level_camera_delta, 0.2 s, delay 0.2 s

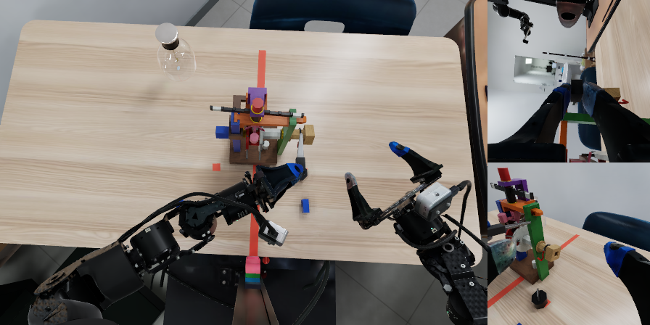R 224 532 121, -54 0 84, 84 1 54, 92. L 99 546 105, 89 5 45, 2 99 -16, 11. Camera 762, 0 98 22, 100 0 0

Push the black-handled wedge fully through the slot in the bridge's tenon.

R500500500500500500501 L500501505513500500489
